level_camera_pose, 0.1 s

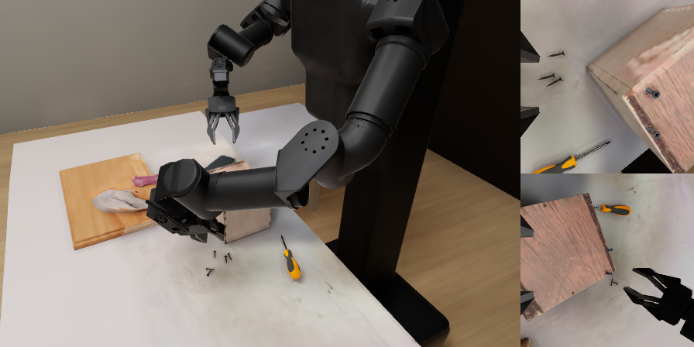R -104 513 1006, 8 76 -64, -99 1 -11, 49. L -118 641 737, 36 84 41, 93 -31 -19, 41. Camera 749, 0 53 85, 100 0 0
R474628501508576436401501489049 L471660434536584541593469481041

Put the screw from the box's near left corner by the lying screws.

R474628502507576436401500489050 L468653431536584541593469482050
